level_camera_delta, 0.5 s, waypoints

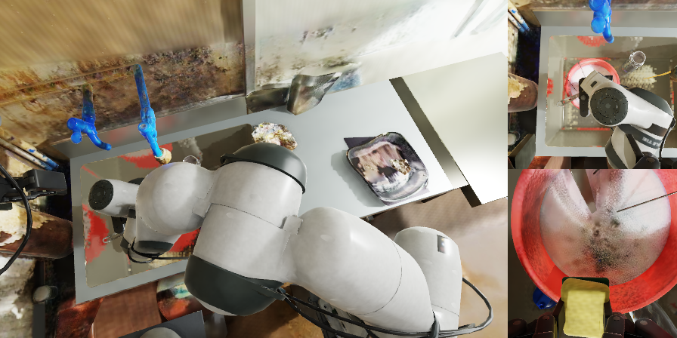R -310 922 220, 8 99 14, -33 -11 94, 39. L -371 449 130, -7 97 23, 96 0 29, 87. Camera 1135, 0 93 37, 100 0 0

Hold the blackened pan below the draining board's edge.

R455499519495509496462 L500500499500500500499
